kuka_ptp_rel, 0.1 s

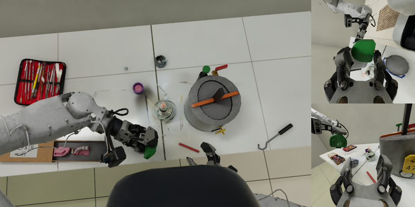R joints -91 -27 18 -110 -43 18 -68, 236 -141 121, 82 51 26, 56 -80 -23, 77. L joints -19 -56 48 -97 87 9 56, 267 18 185, -48 -81 -35, -28 51 -81, 62. Camera 188 6 993, 26 -3 -97, -10 -100 0

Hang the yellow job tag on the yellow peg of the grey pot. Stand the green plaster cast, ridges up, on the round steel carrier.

R: PTP_REL {A1 -0.24, A2 -0.72, A3 1.13, A4 0.11, A5 -1.36, A6 -2.95, A7 1.57}
R: GRIP(92.4)
L: GRIP(51.6)
